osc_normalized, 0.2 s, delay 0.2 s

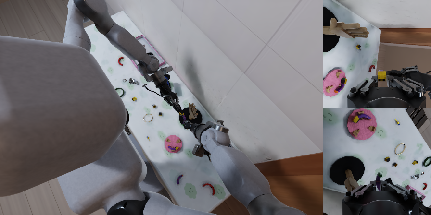R 364 -14 224, 8 56 -83, -64 67 38, 9. L 370 37 240, 5 -90 -43, 13 -42 90, 18. Camera 107 -174 1105, 21 31 -93, 83 -56 0

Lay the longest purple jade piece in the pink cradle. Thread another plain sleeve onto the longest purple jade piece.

[0.003, 0.000, 0.000, 0.000, 0.000, 0.000, 1.00, 0.012, -0.014, -0.010, -0.002, 0.038, -0.109, 1.00]
